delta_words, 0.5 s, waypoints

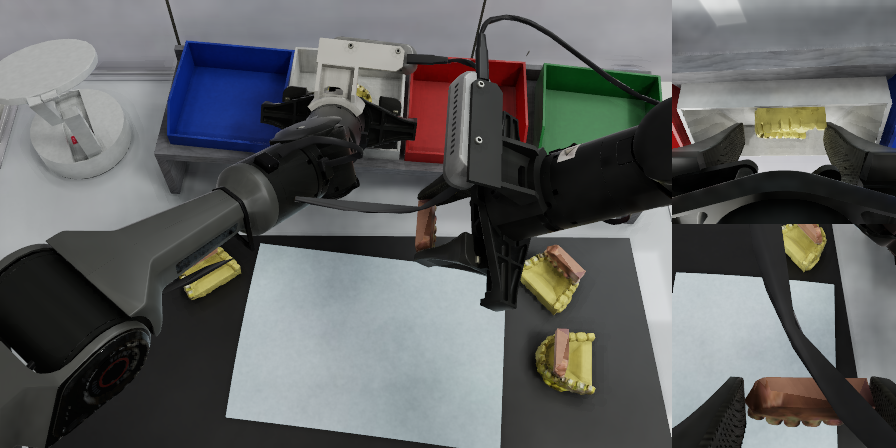R 76 533 289, -67 72 16, 11 -11 99, 51. L 3 639 504, 11 64 76, -99 -1 15, 75. Camera 770, -1 88 48, 100 1 0

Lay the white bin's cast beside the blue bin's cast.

R close 11 L right 3 down 9 away 11 tipaway 1 cw 1 tipright 1 close 5
